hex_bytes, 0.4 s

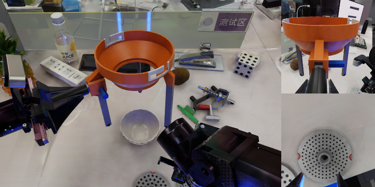R 127 532 204, 13 94 31, 92 0 -39, 37. L -123 343 291, 89 -1 45, 45 -10 -89, 20. Camera 604, 0 76 65, 100 0 0

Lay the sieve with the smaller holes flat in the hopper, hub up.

80080080080080080090E78A82584B7FF8048ABFFF
